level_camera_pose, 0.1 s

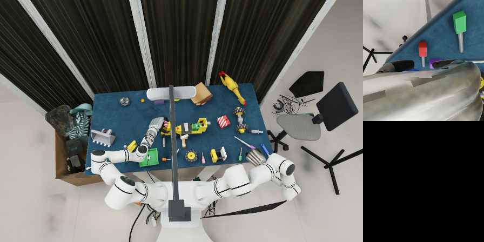R 451 1292 411, 25 90 35, -79 -2 61, 31, tips -6 89 124, -20 116 148, -18 82 83, -33 77 73, -53 77 67. L -90 1255 590, 69 72 6, -9 -1 100, 45, tips -4 87 142, 13 127 162, 19 77 104, 39 77 99, 54 76 80. Camera 1356, 0 89 45, 100 0 0
R613823353525590535421498561031t500500500i500500500m500500500r500500500l500500500 L478814397569572506491499600045t500500500i500500500m500500500r500500500l500500500

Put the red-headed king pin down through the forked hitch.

R613825353526590535421499561037 L478814397569572506492500600000
